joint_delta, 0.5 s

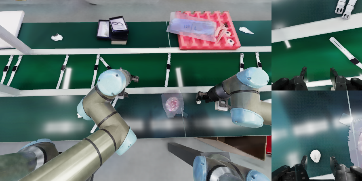R joints 76 -95 137 -132 -91 -3, 371 -337 62, -1 0 -100, 20 98 0, 49. L joints 39 -85 127 -156 -72 -35, 497 104 141, 49 -10 -87, 20 98 0, 50. Camera 222 71 710, 32 -2 -95, -3 -100 1

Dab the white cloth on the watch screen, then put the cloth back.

R489517510472500488501 L500500500500500500501
